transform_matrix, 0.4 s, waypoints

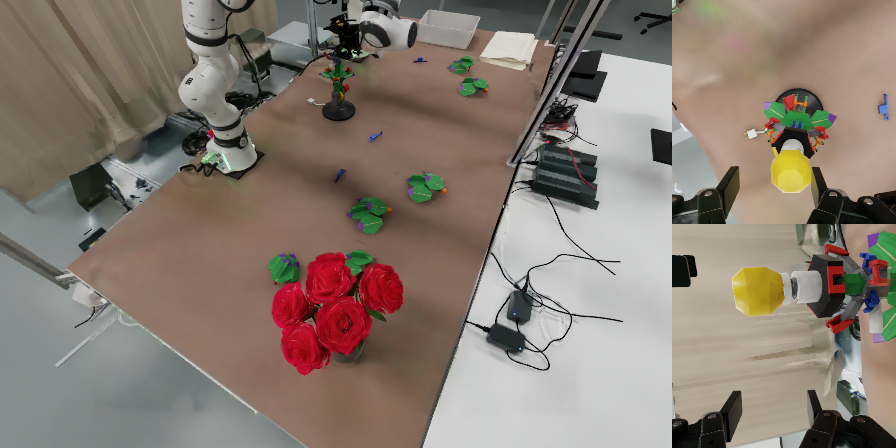R 209 -127 372, -95 17 -26, 24 -9 -97, 59. L 185 -2 435, -7 3 -100, 89 -45 -8, 63. Camera 859 -1159 866, -32 51 -80, 86 50 -3
right matrix: 0.184 0.243 -0.952 0.209 0.982 -0.093 0.166 -0.127 -0.048 -0.966 -0.256 0.372; gripper: 0.059
left matrix: 0.450 0.890 -0.074 0.185 0.893 -0.449 0.028 -0.002 -0.008 -0.079 -0.997 0.435; gripper: 0.063

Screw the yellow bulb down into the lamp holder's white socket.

right matrix: 0.194 0.175 -0.965 0.210 0.981 -0.033 0.191 -0.128 0.001 -0.984 -0.178 0.365; gripper: 0.060
left matrix: 0.372 0.928 0.000 0.182 0.928 -0.372 -0.001 -0.023 -0.001 0.000 -1.000 0.432; gripper: 0.062
